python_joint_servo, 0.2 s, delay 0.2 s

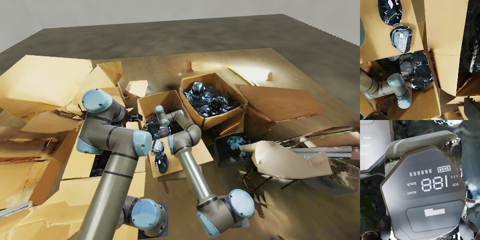R joints 108 -6 29 -116 -93 19, 812 169 135, 6 -3 -100, 1 100 -3, 88. L joints 73 -126 112 -104 -82 -14, 377 281 763, 49 -1 -87, 1 100 0, 87. Camera -123 53 1306, 66 -4 -75, -9 -100 -3
right.servo_j([1.887, -0.103, 0.513, -2.033, -1.631, 0.332])
right.gripper.move(0.088)
left.servo_j([1.272, -2.204, 1.955, -1.820, -1.438, -0.247])
left.gripper.move(0.087)

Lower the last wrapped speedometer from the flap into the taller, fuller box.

right.servo_j([1.797, -0.296, 0.548, -1.880, -1.627, 0.242])
left.gripper.move(0.088)
